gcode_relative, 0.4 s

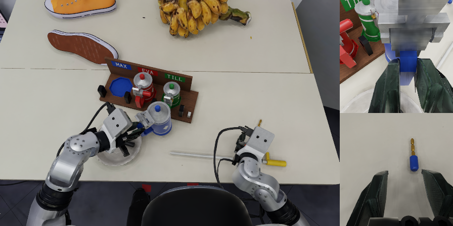R 256 -225 47, 72 -41 -56, -50 -86 -3, 40. L 281 98 117, 44 -75 -49, -86 -51 1, 14. Camera 79 30 678, 39 -2 -92, -5 -100 0

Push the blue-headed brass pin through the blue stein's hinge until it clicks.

T1 G91 G1 X-6.2 Y-8.8 Z-5.7 A-0.5 B0.5 C-2.3 S40.2
T2 G91 G1 X0.0 Y0.0 Z0.0 A0.0 B0.0 C0.0 S0.0
